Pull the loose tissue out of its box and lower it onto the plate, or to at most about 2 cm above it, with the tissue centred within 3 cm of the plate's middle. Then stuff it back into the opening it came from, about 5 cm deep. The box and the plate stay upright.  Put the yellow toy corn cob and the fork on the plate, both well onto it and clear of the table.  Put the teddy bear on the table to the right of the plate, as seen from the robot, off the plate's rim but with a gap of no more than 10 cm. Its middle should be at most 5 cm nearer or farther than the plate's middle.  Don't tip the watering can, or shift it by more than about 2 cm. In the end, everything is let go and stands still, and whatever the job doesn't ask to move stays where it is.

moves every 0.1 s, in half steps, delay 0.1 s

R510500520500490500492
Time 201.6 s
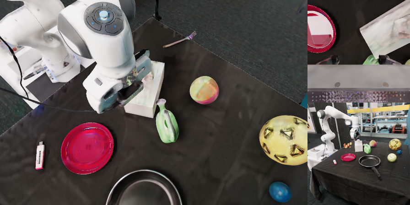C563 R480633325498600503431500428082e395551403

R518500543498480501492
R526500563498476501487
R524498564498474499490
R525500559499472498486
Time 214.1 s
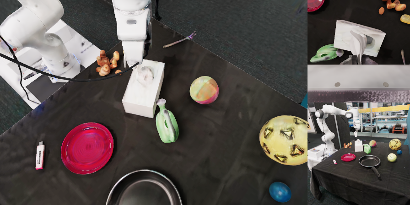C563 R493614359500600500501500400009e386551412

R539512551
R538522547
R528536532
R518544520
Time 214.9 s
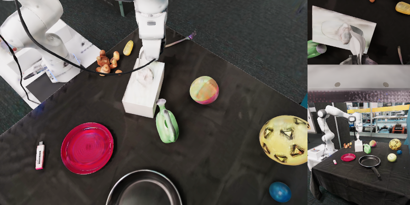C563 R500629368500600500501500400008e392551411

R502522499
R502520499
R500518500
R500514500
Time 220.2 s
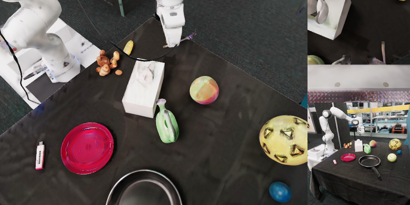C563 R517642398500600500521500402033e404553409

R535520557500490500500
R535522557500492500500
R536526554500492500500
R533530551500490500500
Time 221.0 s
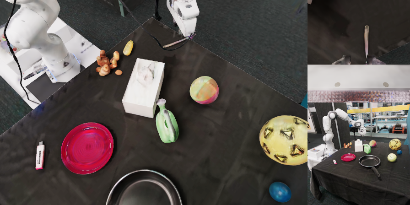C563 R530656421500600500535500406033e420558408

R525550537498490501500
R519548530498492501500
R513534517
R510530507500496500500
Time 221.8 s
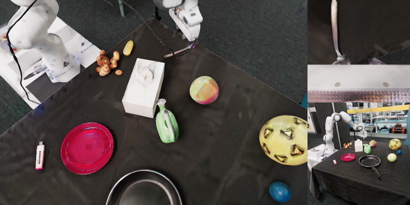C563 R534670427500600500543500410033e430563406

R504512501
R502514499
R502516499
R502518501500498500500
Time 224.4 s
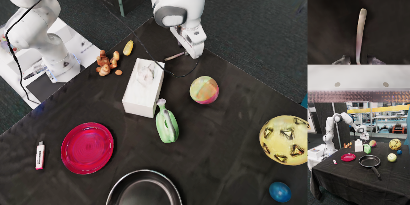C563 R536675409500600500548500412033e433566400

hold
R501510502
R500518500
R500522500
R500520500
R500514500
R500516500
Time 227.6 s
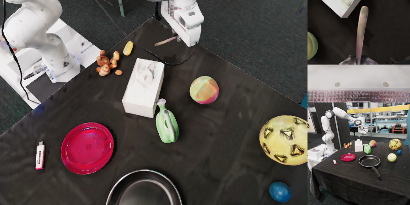C563 R523641391500600500548500412011e409554406

R455476450
R455480450
R457486450
R456488448
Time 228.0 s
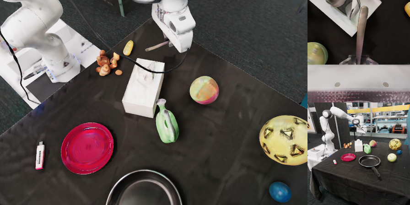C563 R514636381500600500548500412011e402552408

R454490448
R454490446
R454492446
R454494448
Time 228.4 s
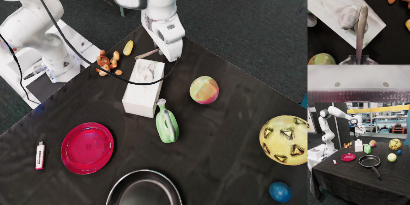C563 R505634369500600500548500412011e396551409

R454498448
R454498448
R456498448
R456500448
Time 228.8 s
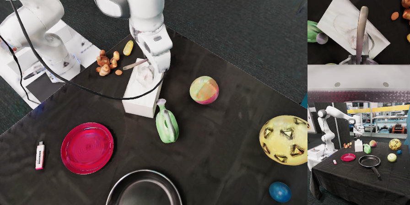C563 R496633358500600500548500412011e392551410

R454500446
R454502446
R454500446
R456502448
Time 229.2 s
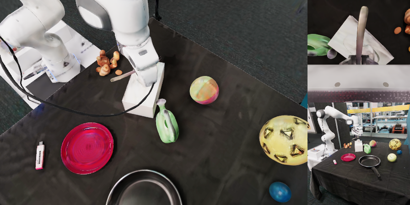C563 R486633346500600500548500412011e390551410

R454502446
R456504446
R456506446
R456506448
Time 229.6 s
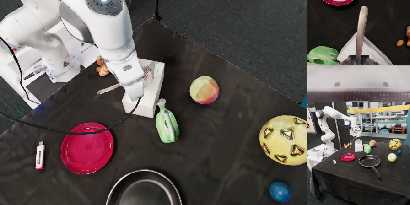C563 R476634333500600500548500412011e389551408

R456510446
R458512445
R460514445
R460516445
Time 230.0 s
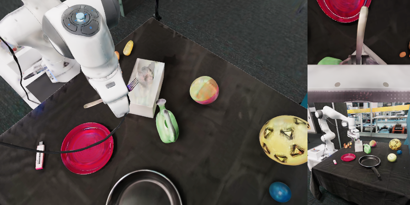C563 R468636324500600500548500412011e389551407

R460518447
R460520447
R460524447
R461528449
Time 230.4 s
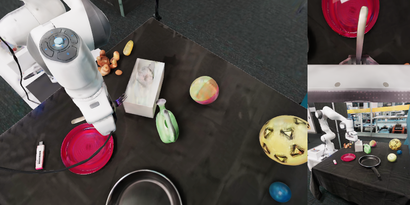C563 R458641311500600500548500412011e391551402

R463532450
R466538453
R469542455
R469546457
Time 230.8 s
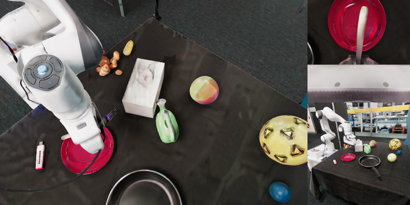C563 R451648303500600500548500412011e394552397

R473550462
R477554469
R485562477
R489562484
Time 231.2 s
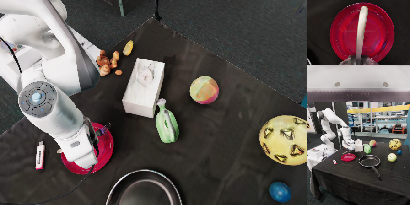C563 R446661296500600500548500412011e399554390

R493552490
R493538491
R496520495
R499520498
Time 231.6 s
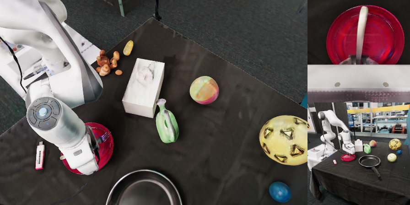C563 R445668295500600500548500412011e402556386

R500522500
R500524500
R499520498
R500514500
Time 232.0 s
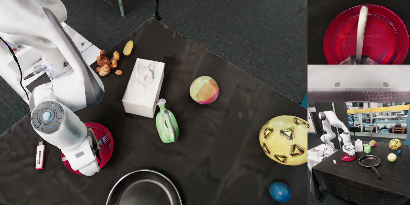C563 R445672294500600500548500412011e403557384

R500514500
R500516500
R499516498
R500510500
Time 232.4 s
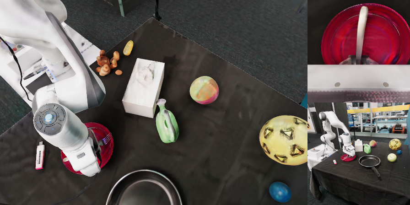C563 R445674294500600500548500412011e404557383

hold
hold
hold
hold
R500500500500500500516
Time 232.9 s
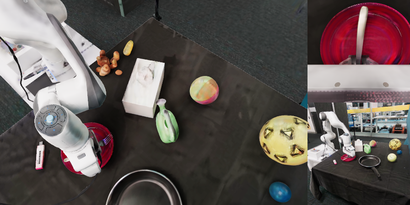C563 R445675294500600500548500412011e405558382

R500500500500500500516
R500500500500500500511
hold
hold
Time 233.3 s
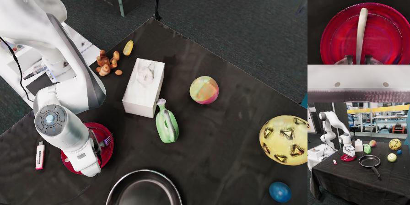C563 R445675294500600500548500412025e404557383

hold
R501476502
R501452504500496500500
R503432518500494500500
R504434528501494502500
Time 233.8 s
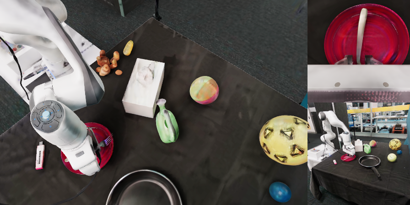C563 R446666295501600500550499413025e401555387

R508448550501492502506
R512454565501490502506
R514466573500490500507
R514476571501490502505
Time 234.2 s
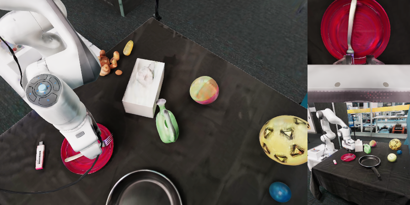C563 R449656309501600500557500418033e393552398

R512486565501488502500
R514490565501488502505
R513490569500490500505
R513494569500490500500
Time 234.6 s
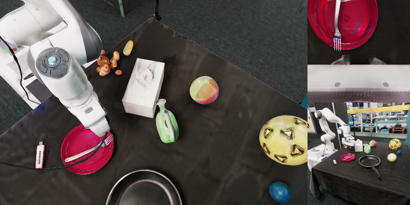C563 R451654321500600500563500423038e387551406

R513496569498490501505
R513498567500490500505
R513498569500488500500
R513498569500488500505
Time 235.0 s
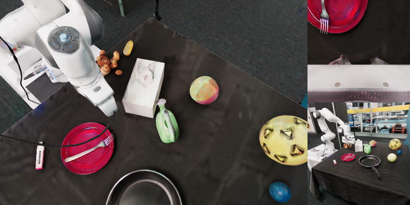C563 R454653336501600500570500428043e380551413

R516498570500490500505
R515500568501490502500
R515498568501490502505
R515498568500490500505
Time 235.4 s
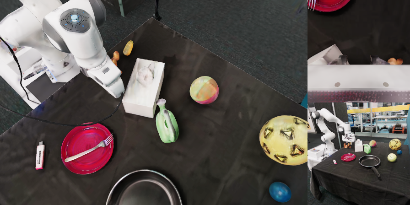C563 R458653350500600500576500435049e374552419

R513496569502490499500
R513498569502490499505
R515498568500488500500
R516498570500488500500
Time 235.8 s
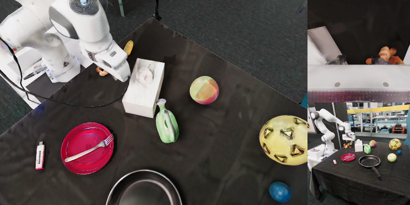C563 R461652364500600500581500442055e369554423

R514498571500490500500
R513498569502490499500
R513498569500490500500
R516500570500490500500
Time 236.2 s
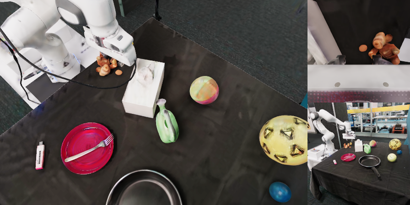C563 R464652378501600500586499449055e364555424

R516498570500490500500
R515500568502490501500
R513504567502488501500
R515508568500488500500
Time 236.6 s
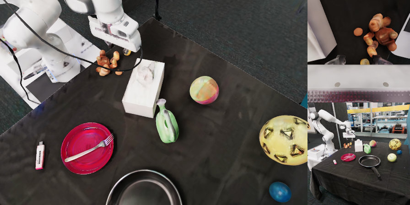C563 R468652394500600500590500457055e362556424

R515512568500490500500
R516520566500490500500
R515526562502490499500
R515534554500490500500
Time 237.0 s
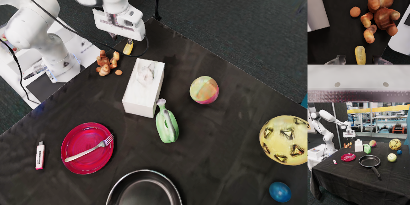C563 R471656408500600500594500465055e364555422

R510536545500492500500
R508530529500494500500
R505528519502494499500
R503526512
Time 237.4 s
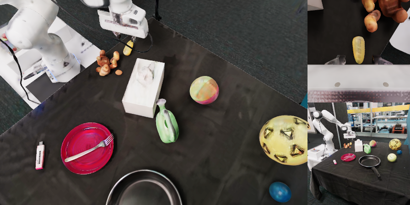C563 R472662413500600500595500469055e369553420

R503526510500496500500
R504522507
R502516508500496500500
R502514506
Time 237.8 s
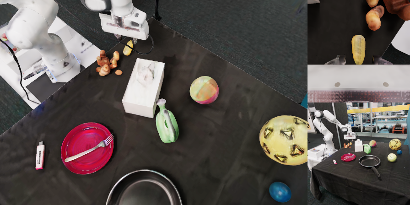C563 R472666415500600500596500472055e373552419

R502514506
R503514503500498500500
R501516504
R501510502
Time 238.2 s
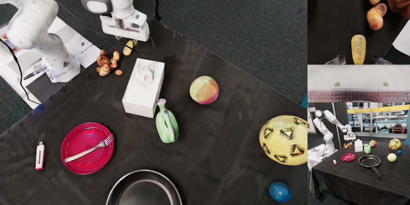C563 R472669415500600500596500473055e375552419

R501504502
hold
hold
hold
hold
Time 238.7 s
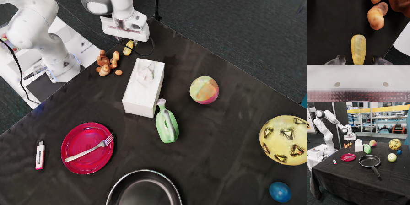C563 R472669415500600500596500473055e377552419

hold
R500516500
R500528500
R500532500
R502524499
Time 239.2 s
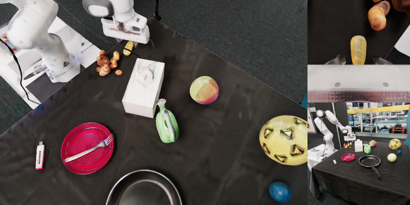C563 R472674415500600500596500473055e380551418

R500510500
R499512498
R499514498
R499516498
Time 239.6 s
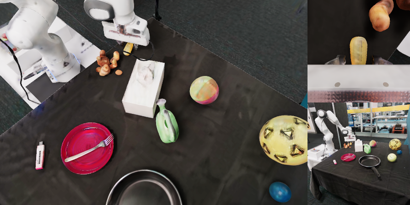C563 R472676415500600500596500473055e383551417

R499516498
R499514498
R499508498500498500461
R502502499500498500461
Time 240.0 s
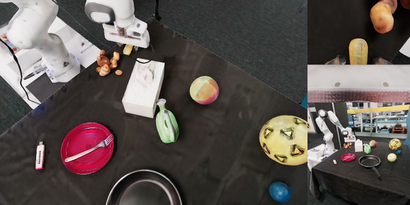C563 R472679415500600500596500473041e386551417

R501498498500500500475
R499500498500500500488
R498500499500500500490
R498500499500500500490
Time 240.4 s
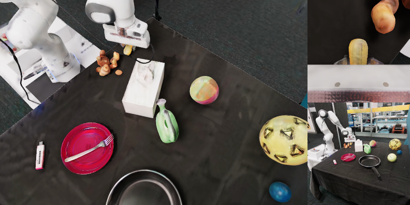C563 R473679415500600500596500474027e383551417

R499500498500500500490
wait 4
R499476498
R499452498500502500490
R495430489500506500490
R489430482500506500490
R483442463500508500490
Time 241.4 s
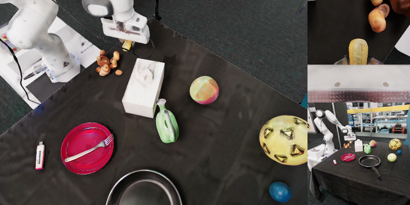C563 R472666412501600500595499470027e373553419

R482448449501508502490
R480462435501508502490
R480474435500510500490
R478482438500510500490
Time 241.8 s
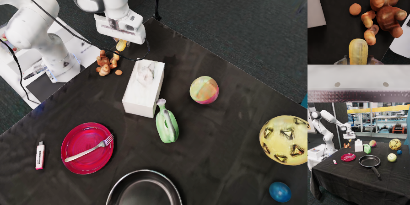C563 R468659401500600500593500463027e364555421

R476486438500510500490
R478488436500510500490
R477492434500510500490
R477496434500510500490
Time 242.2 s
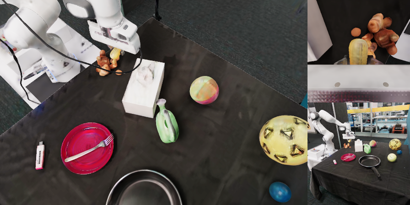C563 R464657387500600500590500456027e362556423

R477496434500510500490
R478498436500510500490
R480498435500510500490
R482500435501510502490
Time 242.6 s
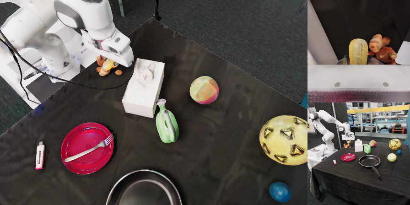C563 R459656371501600500585500448027e364555423

R481500433500510500490
R481500433500510500490
R479498433500510500490
R482500435500510500490
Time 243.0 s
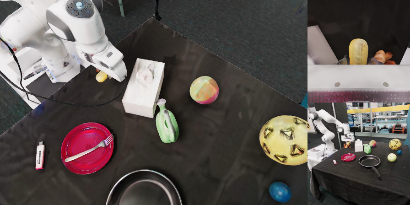C563 R454656357500600500581500441027e368554421

R482500435500510500490
R481500433500510500490
R481498433500510500490
R481498433500510500490
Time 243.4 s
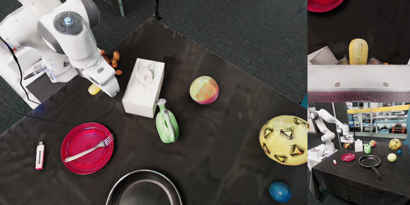C563 R450656343501600500576500435027e373552417

R482500435500510500490
R482500435500510500490
R481504433500510500490
R481506433500512500490
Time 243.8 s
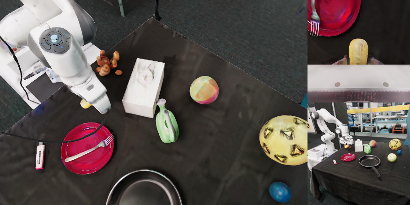C563 R446656329501600500570500428027e379551411

R482508435500510500490
R484514436500510500490
R484520436500510500490
R484524436500510500490
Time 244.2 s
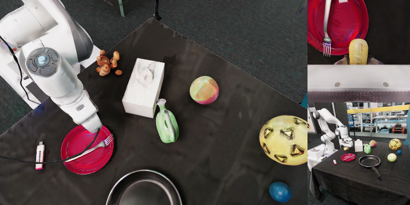C563 R441659316500600500564500423027e386551403

R486530444500510500490
R488536451500510500490
R494528472500506500490
R498530484499504498490
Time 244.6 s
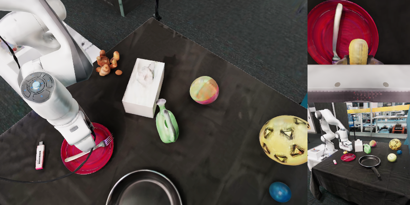C563 R439666307499600500559500419027e392552396

R499528490499506498490
R497536488500506500490
R499530488500504500490
R503520495
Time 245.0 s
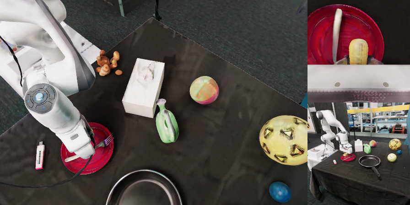C563 R438672305500600500556500417027e397553392

R502516499
R500518500500502500490
R502516499
R502514499
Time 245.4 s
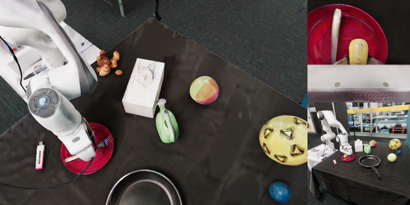C563 R438675305499600500556500417027e398554390

R502514501
R502514501499502498490
R504508501
hold
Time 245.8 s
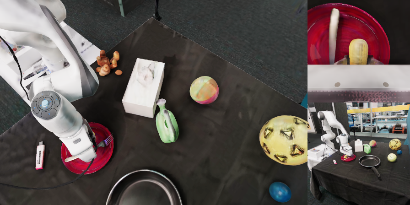C563 R438678305500600500555500416027e400555388

hold
hold
hold
R500500500500500500516
R500500500500500500516
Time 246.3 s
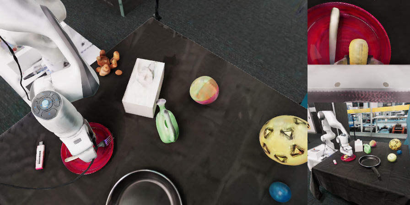C563 R438678305500600500555500416031e400555388

R500500500500500500510
hold
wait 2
R500476500
R500452500
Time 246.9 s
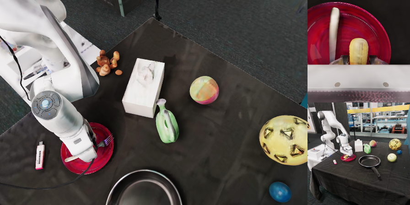C563 R438677305500600499555499416041e398554390

R500428508
R499424513
R504434528
R507444542
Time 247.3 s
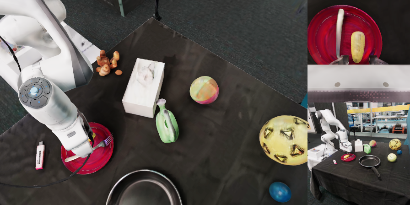C563 R440660308500600500555499416041e390552399

R511458555501498502506
R511466561500498500506
R512478565500498500506
R513484569
